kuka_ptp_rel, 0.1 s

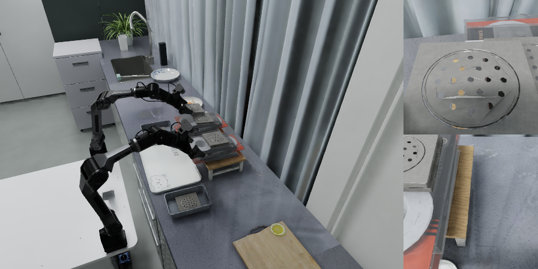R joints 14 83 -84 -9 44 14, 407 -218 250, 79 7 -61, 10 -100 1, 103. L joints -20 103 -104 20 45 -27, 506 165 222, 80 -3 -59, -5 -100 -1, 100. Camera 84 -1063 977, 31 75 -59, 92 -38 0

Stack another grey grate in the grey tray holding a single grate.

R: PTP_REL {A1 1.08, A2 1.73, A3 -1.74, A4 -2.08, A5 -0.02, A6 2.31}
R: GRIP(104.2)
L: PTP_REL {A1 1.10, A2 -1.67, A3 1.97, A4 -1.27, A5 -0.36, A6 1.41}
L: GRIP(85.7)
